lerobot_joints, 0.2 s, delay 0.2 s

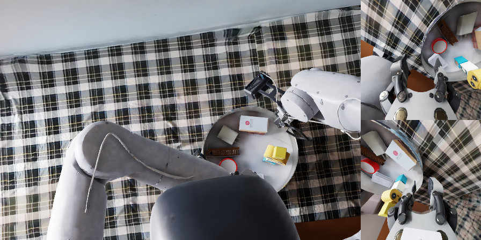R joints 39 -55 -69 -105 24 5 39, 365 -267 102, 0 0 -100, 64 -76 0, 31. L joints -3 -102 24 -100 -158 23 75, 198 -73 99, 13 11 -99, 64 -77 0, 64. Camera 175 31 1277, 18 -2 -98, -11 -99 0
{"right_j1.pos": 38.7, "right_j2.pos": -55.4, "right_j3.pos": -68.5, "right_j4.pos": -105.2, "right_j5.pos": 24.2, "right_j6.pos": 5.4, "right_j7.pos": 38.9, "right_grip.pos": 26, "left_j1.pos": -3.2, "left_j2.pos": -101.9, "left_j3.pos": 24.1, "left_j4.pos": -100.0, "left_j5.pos": -157.9, "left_j6.pos": 23.3, "left_j7.pos": 74.8, "left_grip.pos": 53}

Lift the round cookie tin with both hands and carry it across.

{"right_j1.pos": 36.0, "right_j2.pos": -55.8, "right_j3.pos": -68.8, "right_j4.pos": -103.6, "right_j5.pos": 23.6, "right_j6.pos": 5.4, "right_j7.pos": 37.1, "right_grip.pos": 25, "left_j1.pos": -1.4, "left_j2.pos": -102.8, "left_j3.pos": 25.9, "left_j4.pos": -98.1, "left_j5.pos": -155.9, "left_j6.pos": 23.1, "left_j7.pos": 73.4, "left_grip.pos": 25}
